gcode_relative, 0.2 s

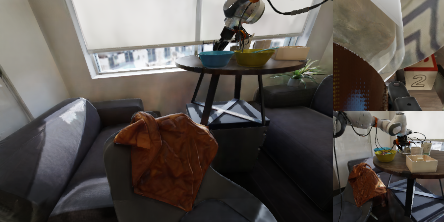R 842 -241 29, 45 10 -89, -22 98 0, 30. Camera 178 525 147, 77 -42 -48, -51 -86 -6

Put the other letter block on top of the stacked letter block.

G91 G1 X-0.9 Y0.4 Z0.1 A0.3 B-0.2 C0.0 S0.0
